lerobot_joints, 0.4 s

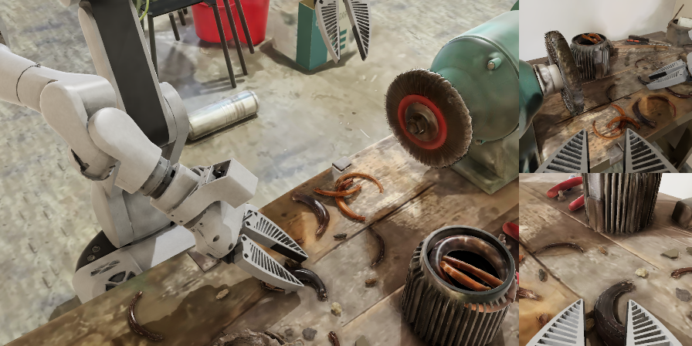R joints -36 -33 -20 -95 16 -41 33, 644 -107 17, 55 55 -63, 70 -71 -1, 44. L joints 87 33 -28 -160 -51 65 -1, 430 174 180, 74 -37 -56, -45 -89 0, 39. Base. Camera 1091 -493 770, -59 43 -69, 58 81 0
{"right_j1.pos": -35.8, "right_j2.pos": -33.2, "right_j3.pos": -20.4, "right_j4.pos": -94.8, "right_j5.pos": 15.7, "right_j6.pos": -41.3, "right_j7.pos": 33.4, "right_grip.pos": 37, "left_j1.pos": 87.5, "left_j2.pos": 32.9, "left_j3.pos": -27.8, "left_j4.pos": -160.4, "left_j5.pos": -50.5, "left_j6.pos": 65.1, "left_j7.pos": -0.6, "left_grip.pos": 32, "forward.pos": 0.0, "left.pos": 0.0, "turn_left.pos": 0.0}

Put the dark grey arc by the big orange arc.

{"right_j1.pos": -35.7, "right_j2.pos": -32.9, "right_j3.pos": -20.4, "right_j4.pos": -94.9, "right_j5.pos": 15.6, "right_j6.pos": -41.6, "right_j7.pos": 32.7, "right_grip.pos": 26, "left_j1.pos": 87.5, "left_j2.pos": 32.9, "left_j3.pos": -27.8, "left_j4.pos": -160.4, "left_j5.pos": -50.5, "left_j6.pos": 65.1, "left_j7.pos": -0.6, "left_grip.pos": 33, "forward.pos": 0.0, "left.pos": 0.0, "turn_left.pos": -0.1}
